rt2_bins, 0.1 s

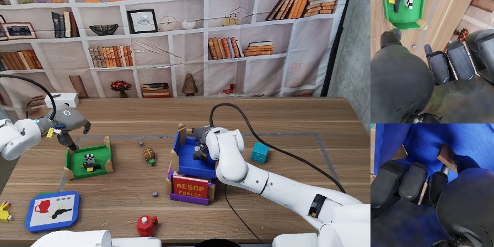R 529 -17 148, -1 0 -100, -97 23 1, 7, tips -54 -156 227, -53 -169 226, -28 -136 138, -7 -141 132, 7 -152 120. L 546 383 228, 29 21 -93, 93 -28 23, 51, tips -70 137 222, -70 199 222, -32 148 126, -15 158 120, 5 162 111. Camera -182 47 963, 73 -2 -68, -4 -100 -1

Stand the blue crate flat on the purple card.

0 127 130 126 128 128 128 255 128 128 128 128 128 128 128 128 128 128 128 128 128 128 128 128 128 128 128 128 128 114 128 128 128 128 128 128 128 128 128 128 128 128 128 128 128
